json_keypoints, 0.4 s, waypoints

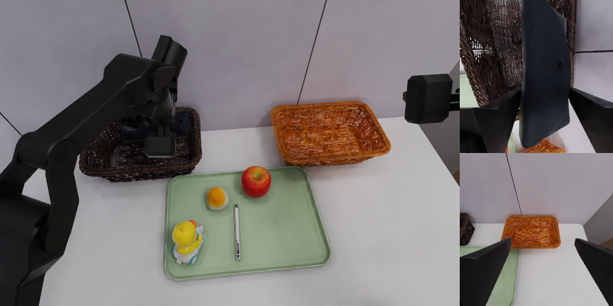R 354 -332 365, 76 0 -64, -1 -100 0, 85. L 524 127 162, 42 5 -91, 91 -9 42, 58. Camera 54 25 667, 59 -6 -80, -11 -99 0
{"right": {"points": [262.0, -331.6, 442.1, 354.1, -279.4, 364.9, 353.4, -384.5, 364.6]}, "left": {"points": [473.6, 121.6, 271.1, 559.5, 123.8, 178.6, 488.6, 130.7, 146.1]}}

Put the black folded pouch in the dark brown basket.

{"right": {"points": [262.0, -331.6, 442.1, 354.1, -279.3, 365.0, 353.4, -384.4, 364.7]}, "left": {"points": [499.7, 198.1, 265.2, 576.8, 214.7, 168.0, 512.5, 200.3, 140.7]}}
